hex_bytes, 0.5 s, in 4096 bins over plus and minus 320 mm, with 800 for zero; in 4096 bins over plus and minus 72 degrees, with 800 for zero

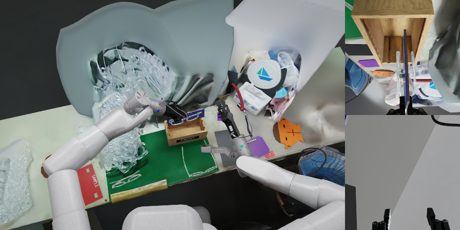R 178 803 438, -41 -34 85, -41 -76 -50, 58. L 46 938 463, 70 69 16, -22 1 98, 3. Camera 1133, -1 90 44, 100 1 0

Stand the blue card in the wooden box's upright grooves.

8008008008008008002CB81B7F381280A80F80CFFF
